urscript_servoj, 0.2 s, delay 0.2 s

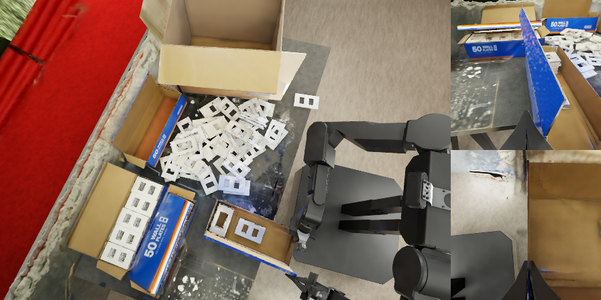R joints -48 3 89 -97 -48 -8 59, 274 193 80, 5 56 -82, 99 -10 0, 2. L joints 4 -84 -63 133 72 41 30, 300 323 179, 94 -21 -27, -22 -98 -2, 0. Camera 554 203 1263, 7 -25 -97, -97 -25 -1
servoj([-0.8342, 0.0514, 1.5496, -1.6912, -0.8305, -0.1331, 1.0296]) # right
rq_move(249) # right
servoj([0.0688, -1.4714, -1.0937, 2.3238, 1.2486, 0.7158, 0.5291]) # left
rq_move(255) # left

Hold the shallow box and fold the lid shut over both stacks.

servoj([-0.8369, 0.0559, 1.5450, -1.7026, -0.8324, -0.1359, 1.0341]) # right
rq_move(178) # right
servoj([0.0721, -1.3930, -1.1067, 2.3963, 1.1610, 0.8140, 0.4524]) # left
